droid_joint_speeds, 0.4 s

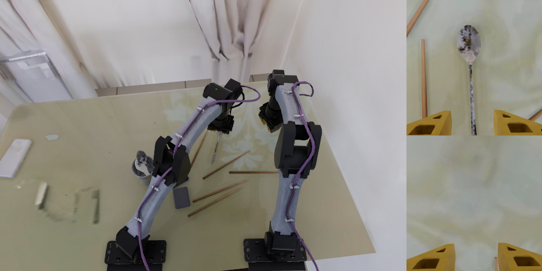R joints -4 130 116 -76 0 59, 441 -259 82, 1 0 -100, -89 -46 -1, 27. L joints -36 148 151 -86 -3 -19, 421 -65 89, 12 -3 -99, -28 -96 0, 27. Camera -93 -16 915, 51 2 -86, -1 -100 -2

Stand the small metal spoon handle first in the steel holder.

[0.00, 0.00, 0.00, 0.00, 0.00, 0.00, 0.72, 0.01, -0.10, -0.33, 0.42, 0.00, -0.03, 0.70]
